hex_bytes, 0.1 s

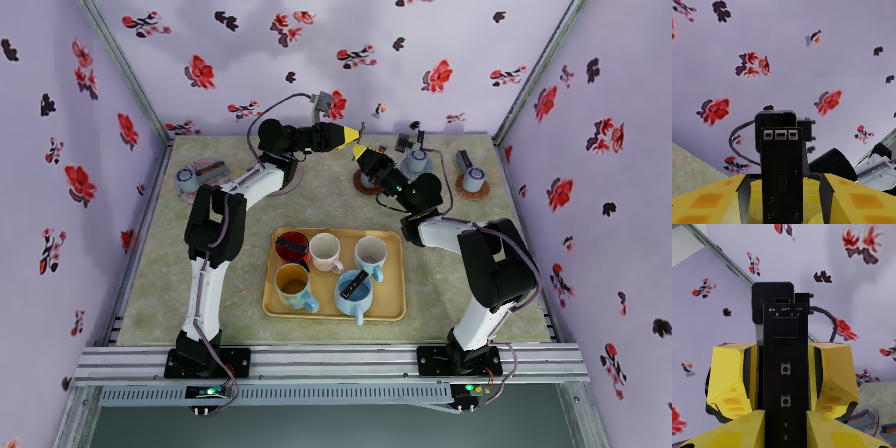R 57 646 581, -73 -32 60, 22 73 65, 19. L 47 625 606, 97 -21 -8, -21 -71 -67, 36. Camera 960, 1 86 51, 100 -1 0

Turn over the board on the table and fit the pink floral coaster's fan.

8028007FC800800800FFF80080080080080080099F
